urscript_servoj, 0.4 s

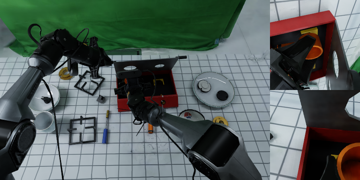R joints 45 134 -90 -92 21 108, 485 43 44, 80 16 -58, 20 -98 1, 48. L joints -9 119 -107 -27 58 -90, 497 127 158, 34 -47 -81, 94 9 34, 12. Camera 89 18 676, 49 1 -87, 1 -100 0
servoj([0.7784, 2.3396, -1.5730, -1.6143, 0.3611, 1.8834]) # right
rq_move(132) # right
servoj([-0.1589, 2.0842, -1.8651, -0.4716, 1.0100, -1.5743]) # left
rq_move(224) # left

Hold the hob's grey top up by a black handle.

servoj([0.7839, 2.3231, -1.5516, -1.5896, 0.3612, 1.8546]) # right
rq_move(244) # right
rq_move(255) # left
